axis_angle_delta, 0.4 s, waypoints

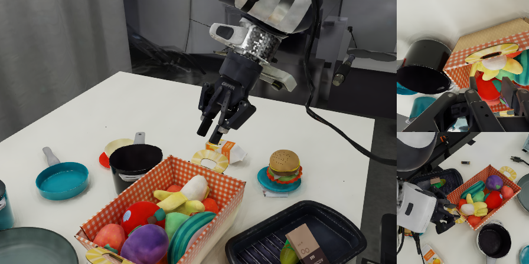R 539 -221 163, 26 49 -83, -86 51 2, 36. Camera 298 379 556, 35 -78 -52, -91 -40 0

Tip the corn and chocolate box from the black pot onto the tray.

position: -16.0 3.0 -0.9; rotation: -0.87 0.48 -0.03 20.5; gripper: 3.6
